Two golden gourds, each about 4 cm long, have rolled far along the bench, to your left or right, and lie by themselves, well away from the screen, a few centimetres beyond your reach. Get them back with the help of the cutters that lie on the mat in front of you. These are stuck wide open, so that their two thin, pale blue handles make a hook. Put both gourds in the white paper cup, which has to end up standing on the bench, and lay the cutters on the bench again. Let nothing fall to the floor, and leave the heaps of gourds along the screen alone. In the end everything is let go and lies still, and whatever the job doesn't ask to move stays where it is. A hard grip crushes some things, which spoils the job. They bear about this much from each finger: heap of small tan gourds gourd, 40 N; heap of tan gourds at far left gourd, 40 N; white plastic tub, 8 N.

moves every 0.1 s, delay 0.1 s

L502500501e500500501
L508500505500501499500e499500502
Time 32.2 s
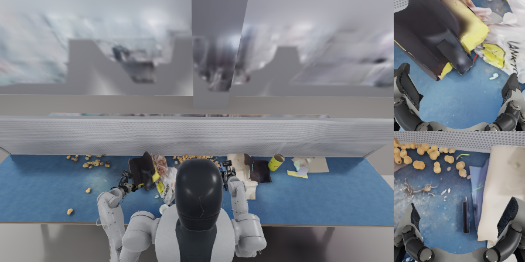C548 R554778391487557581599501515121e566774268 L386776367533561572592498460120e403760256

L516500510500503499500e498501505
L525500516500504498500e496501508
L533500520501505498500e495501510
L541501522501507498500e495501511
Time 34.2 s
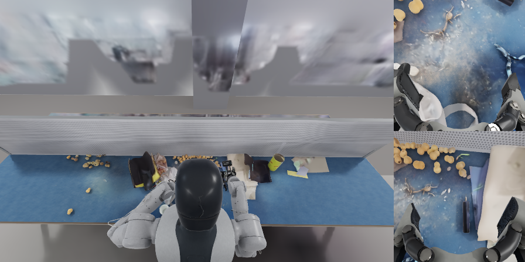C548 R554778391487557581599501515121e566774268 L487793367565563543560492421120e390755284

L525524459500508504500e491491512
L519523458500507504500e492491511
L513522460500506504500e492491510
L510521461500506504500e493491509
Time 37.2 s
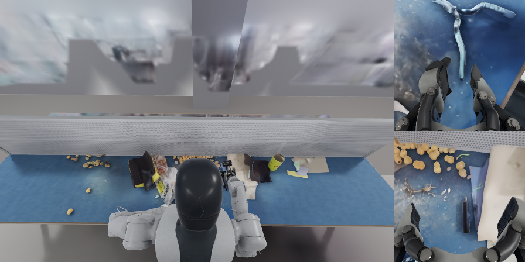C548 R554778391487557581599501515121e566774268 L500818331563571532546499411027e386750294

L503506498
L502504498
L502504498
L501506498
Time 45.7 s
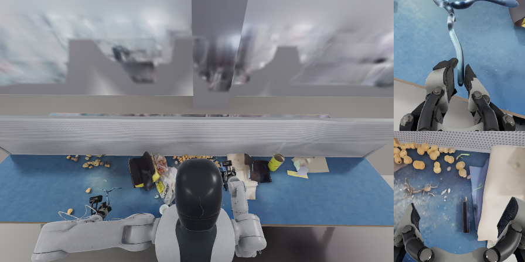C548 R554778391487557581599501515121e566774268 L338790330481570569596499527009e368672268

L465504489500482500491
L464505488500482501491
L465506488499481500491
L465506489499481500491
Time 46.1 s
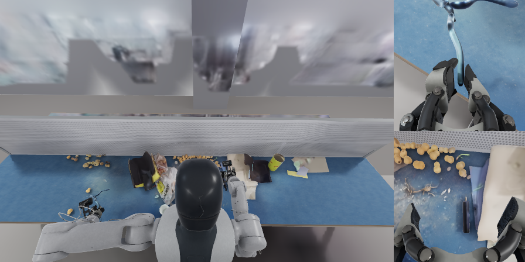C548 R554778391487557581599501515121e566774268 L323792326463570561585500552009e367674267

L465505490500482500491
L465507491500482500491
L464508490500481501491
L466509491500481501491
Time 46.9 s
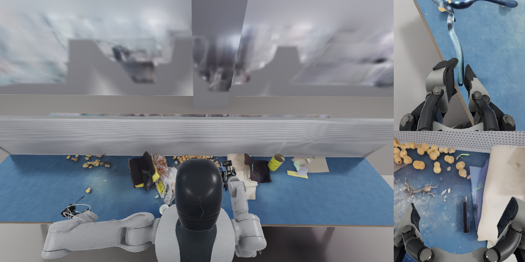C548 R554778391487557581599501515121e566774268 L295799318436570531544500590009e364686272

L468518496500481500491
L472518498500484500491
L477515499500486501491
L481513499500489501491
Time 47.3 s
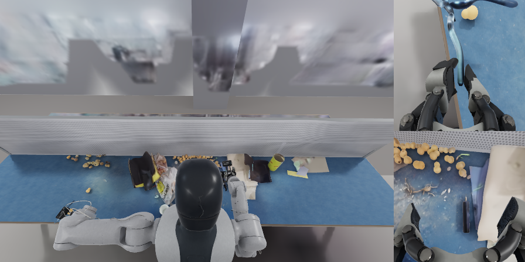C548 R554778391487557581599501515121e566774268 L283805317430570514520500598009e362697278

L490508500500494500491
L491506498500495500491
L490506498500494500491
L490507498500494500491
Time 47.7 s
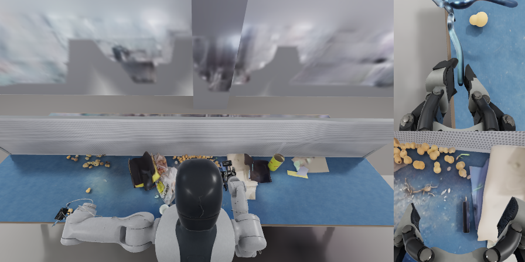C548 R554778391487557581599501515121e566774268 L278809317429570507510499600009e363703283

L492506498500495500491
L494505498499497501491
L495504498499497500491
L495504497499497500491
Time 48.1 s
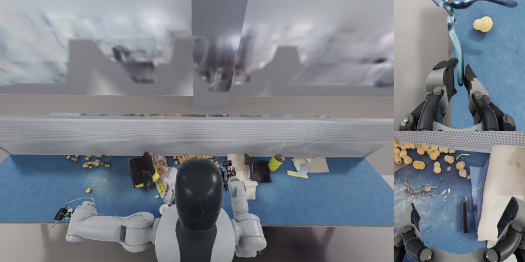C548 R554778391487557581599501515121e566774268 L275811317429570503503499600009e363708286

L494503497500497500491
L495504497500497500491
L496502498
L498501498
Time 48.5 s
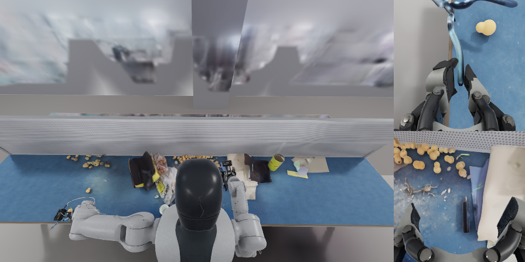C548 R554778391487557581599501515121e566774268 L273812317429570500499499600009e364710287

L499501498
L500501498
L500501498
L500500498
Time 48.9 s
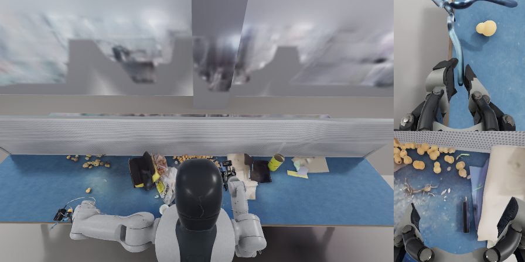C548 R554778391487557581599501515121e566774268 L273813316429570500499499600009e364712288

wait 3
L495511502499503500491
L490522504499507500491
L499526503499505500491
L507523499
L516513501
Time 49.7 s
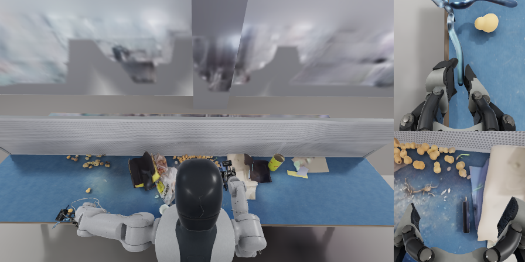C548 R554778391487557581599501515121e566774268 L272820317429570503505500600009e366718291

L522505502
L528500503
L534500506
L537501507
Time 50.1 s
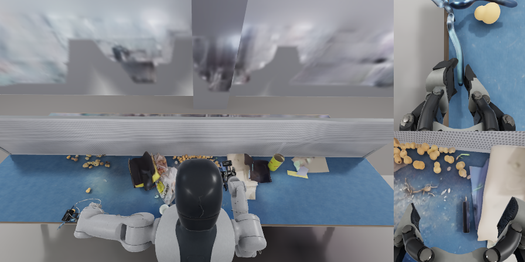C548 R554778391487557581599501515121e566774268 L281822317428570503505501600009e365715289

L537501507
L537500506
L537500506
L537500506
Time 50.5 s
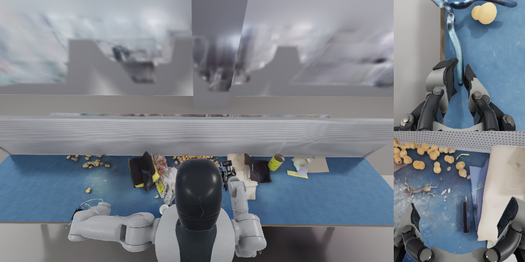C548 R554778391487557581599501515121e566774268 L295822319428570503505501600009e364710286

L537501506
L537501506
L537500506
L537500506
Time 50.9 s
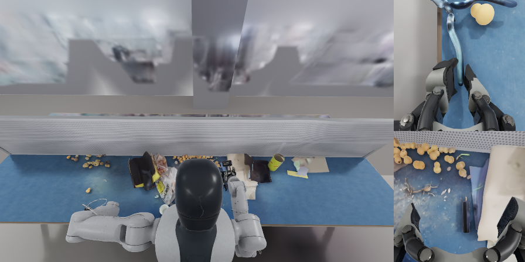C548 R554778391487557581599501515121e566774268 L310822320429570503505501600009e363707285

L537501506
L537501506
L538501506
L536501506
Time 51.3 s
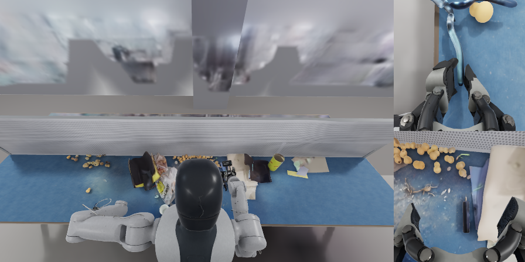C548 R554778391487557581599501515121e566774268 L324822321428570503504500600009e363707285

L534501505
L529501504
L524501504
L512489503
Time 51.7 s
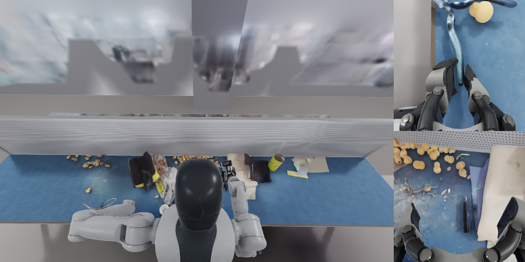C548 R554778391487557581599501515121e566774268 L336822322429570503505500600009e363708286

L504478502
L490468504
L483465507501501500491
L474476513501503501491
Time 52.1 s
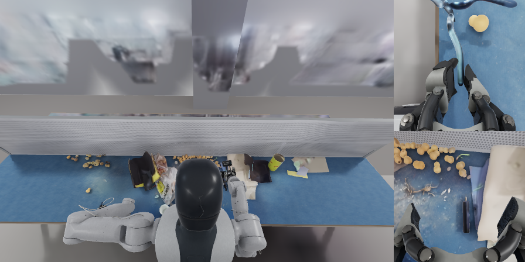C548 R554778391487557581599501515121e566774268 L336814322429571503505501600009e363703283

L470490518501503501491
L469499519501503500491
L468500520501504501491
L468501519501504501491
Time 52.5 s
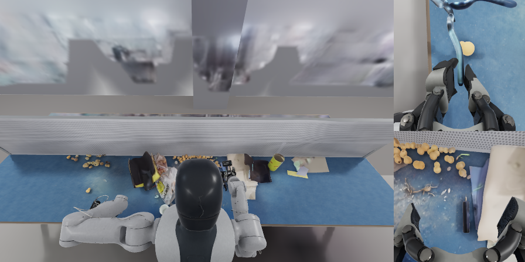C548 R554778391487557581599501515121e566774268 L324810329429571507510501599009e362700281

L468501519501503500491
L468500519501503500491
L468500520501503501491
L469501520501504501491
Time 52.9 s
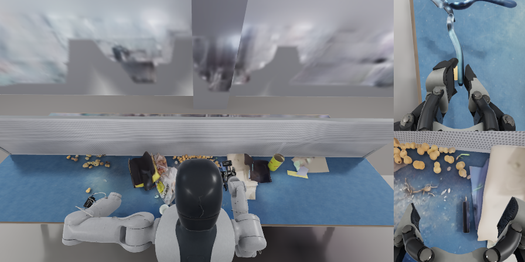C548 R554778391487557581599501515121e566774268 L312811336430571511516500599009e363702283

L469501520501504501491
L468501519500503501491
L468501520500503500491
L481500514
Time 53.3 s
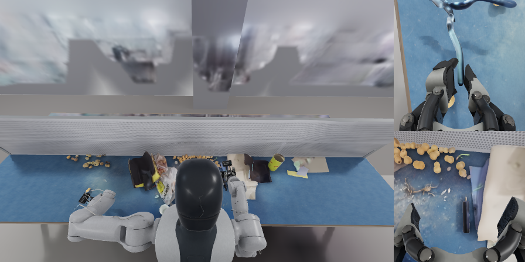C548 R554778391487557581599501515121e566774268 L300812343431571514521501598009e363707287

L483499512501502501491
L483501513
L480500512501502500491
L488500508
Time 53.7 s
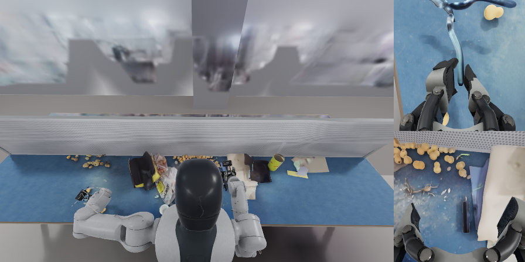C548 R554778391487557581599501515121e566774268 L292813348431571517524500597009e364711290

L491500506
L492501508500502500491
L491500508
L492499506
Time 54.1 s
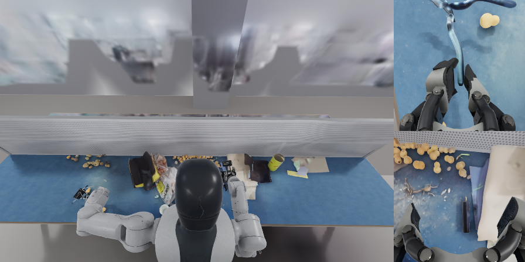C548 R554778391487557581599501515121e566774268 L288813350432571518526500597009e365714292

L494500506
L495500505
L495500505501501501491
L495500505
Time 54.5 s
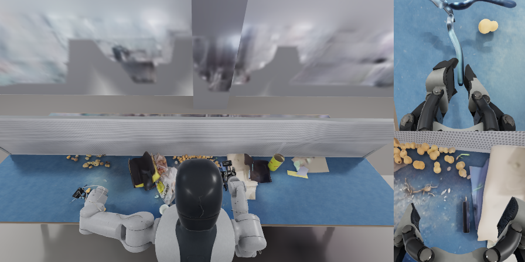C548 R554778391487557581599501515121e566774268 L286813351431570518526500597009e366716294

L495500504500501500491
L497500503
L499499503
L501500503
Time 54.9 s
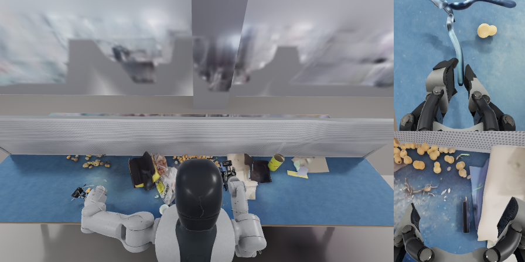C548 R554778391487557581599501515121e566774268 L284813352431570519526500596009e367717295

L501500502
L501500502
L501500502
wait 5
L498512501500503500492
L497525502500505500491
L505526497499504500492
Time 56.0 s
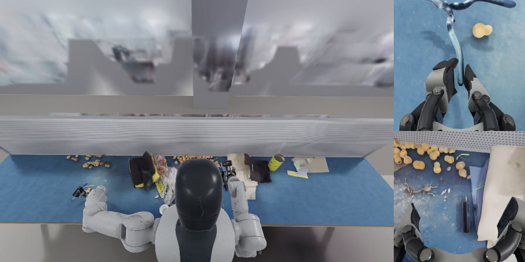C548 R554778391487557581599501515121e566774268 L284816354432570522530499595009e368719296

L512519495499503500491
L519510495
L524504495
L530500495
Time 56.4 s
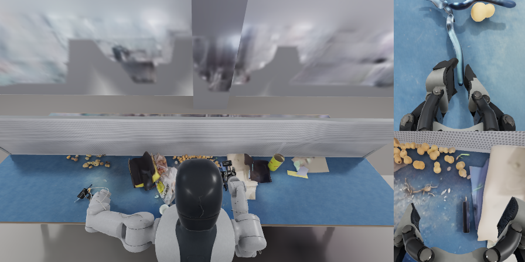C548 R554778391487557581599501515121e566774268 L289822353433570524534500594009e369722296

L534501495
L536502495
L536501495
L536501495
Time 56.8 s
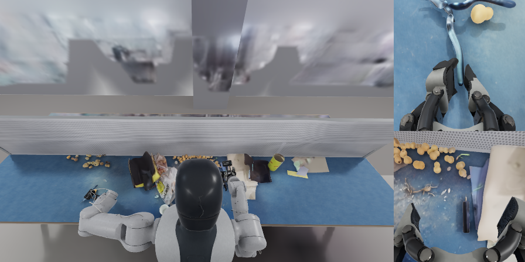C548 R554778391487557581599501515121e566774268 L303822352433570524534499594009e366716292

L536501495
L537502495
L537501495
L536501495
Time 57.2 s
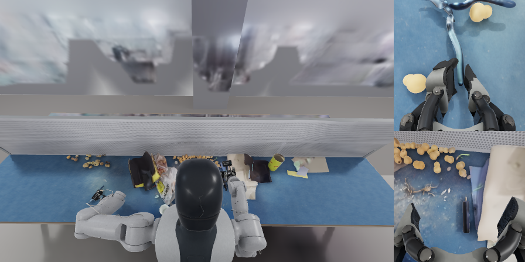C548 R554778391487557581599501515121e566774268 L317822350433570524533499594009e365714289

L535501495
L536501495
L537502495
L535502496
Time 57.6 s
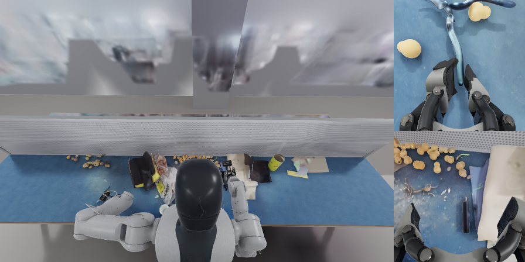C548 R554778391487557581599501515121e566774268 L331822349432570524533499594009e365713289

L532502496
L523502497
L519502497
L516501497
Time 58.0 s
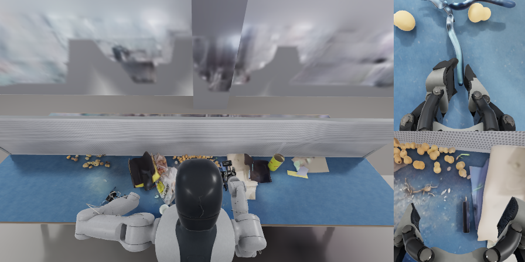C548 R554778391487557581599501515121e566774268 L342822348433570525534499594009e365715289

L515501497
L511501497
L510502497
L508502498
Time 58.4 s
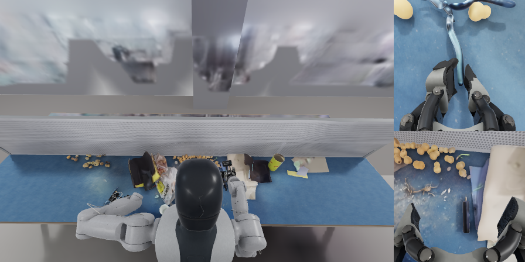C548 R554778391487557581599501515121e566774268 L347822347433570525534499594009e365716289

L507501498
L506501498
L506501497
L507501497
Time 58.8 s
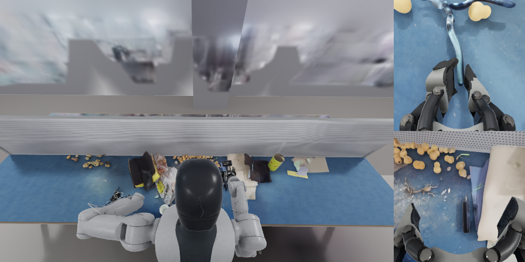C548 R554778391487557581599501515121e566774268 L350822347433570525534499594009e366717290

L505501498
L502501499
hold
L500501498
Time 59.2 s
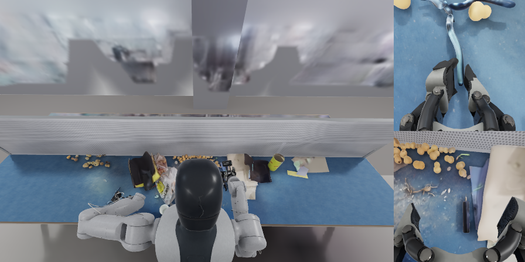C548 R554778391487557581599501515121e566774268 L352822347433570524534499594009e366716289

L500501498
L500501498
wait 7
L496483501
L492465502
L500465497501505501492
L513475488501510500492
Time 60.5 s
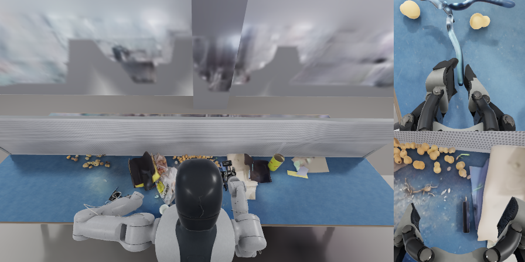C548 R554778391487557581599501515121e566774268 L350814346433570525535500594009e364711287

L524491477500514499492
L525499474499514500492
L527504471498514500492
L527503473499514500492
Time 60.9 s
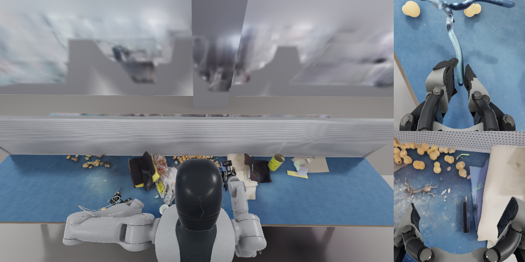C548 R554778391487557581599501515121e566774268 L359810339439570537551499586009e363704283

L525507473499514500492
L523511476499512500492
L514509483499507500492
L508513491499504499492
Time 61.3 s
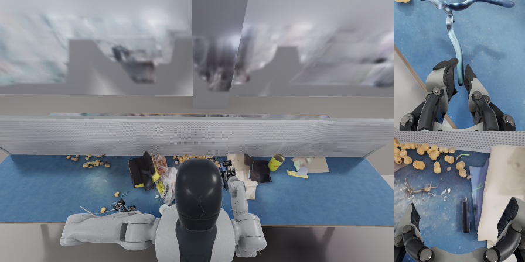C548 R554778391487557581599501515121e566774268 L368813329446570547566500575009e363704281

L503515497
L502517497
L502513498
L501510498
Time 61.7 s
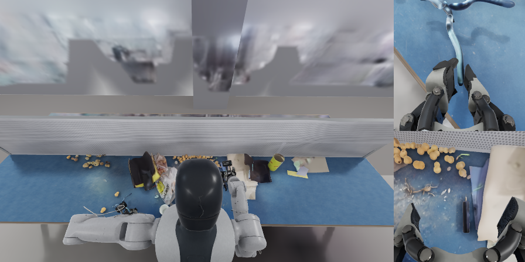C548 R554778391487557581599501515121e566774268 L370818328448570548567500574009e363708282

L501506499
L500505500
L500505500
L500506500
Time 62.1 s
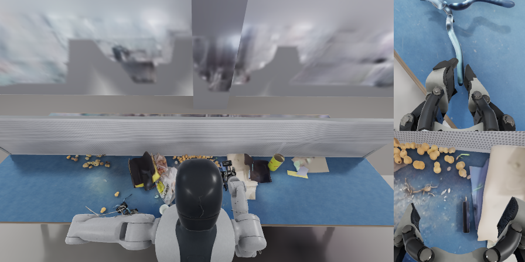C548 R554778391487557581599501515121e566774268 L370821328448570548567500574009e363710282

L501507499
L501507500
L500505500
L500502500500501500522
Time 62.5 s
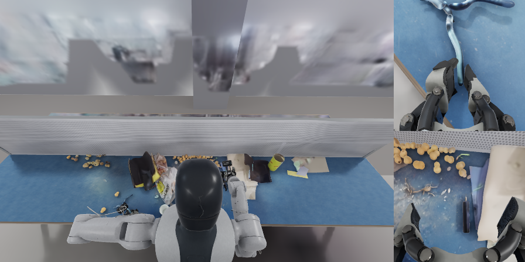C548 R554778391487557581599501515121e566774268 L370823328448570548567500574009e364712283

L500501499500501500522
L500501499500501500517
hold
hold
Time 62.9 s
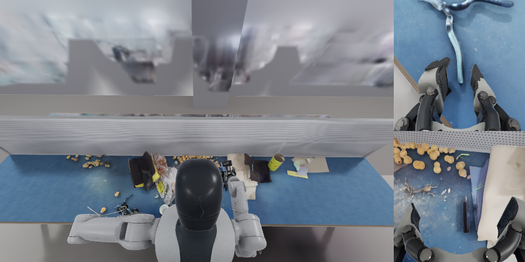C548 R554778391487557581599501515121e566774268 L370824328448570549568500573029e364712283

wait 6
L500483500
L500466500
L491468510499506499519
L483478519497513498519
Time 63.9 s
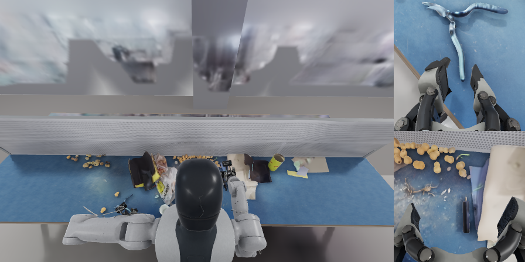C548 R554778391487557581599501515121e566774268 L370817327450571549570500572032e363705281

L474487523497516500512
L472494524497516500500
L472498523496517500500
L472498524496517500500
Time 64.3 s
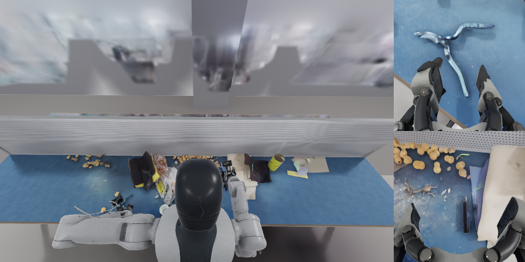C548 R554778391487557581599501515121e566774268 L362814335464576554585502553047e362694278

L471498524497517499500
L472498525497517499500
L470498524496516500500
L471498525496517500500
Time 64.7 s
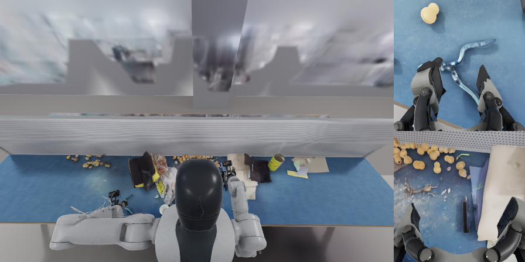C548 R554778391487557581599501515121e566774268 L353814344481580556595502530047e363691278

L472499525497517500500
L472499525497516500500
L475499523497515499500
L477498522498512500500
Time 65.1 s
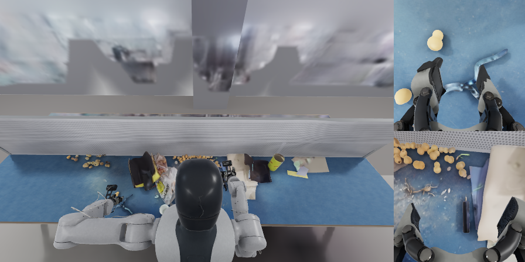C548 R554778391487557581599501515121e566774268 L343815352497584554600501504047e362695279

L481499518499510500500
L490498512500505500500
L491498510500504500500
L493499510499505499500
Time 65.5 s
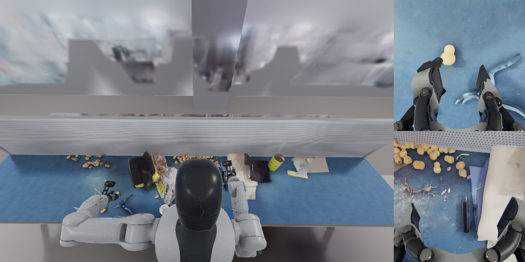C548 R554778391487557581599501515121e566774268 L337815357504586551600500492047e362701282

L491499511500505500500
L493498510500504500500
L495499508500503500500
L495498508500503500500
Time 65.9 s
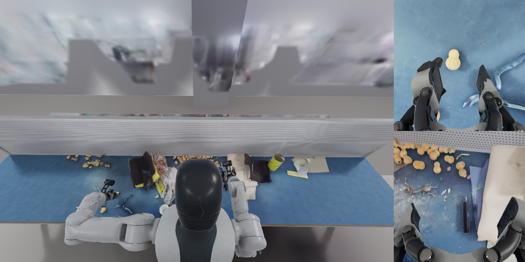C548 R554778391487557581599501515121e566774268 L334815359508587549599499485047e363704284

L496499507500503500500
L496498508501503500500
L497499507
L498498506
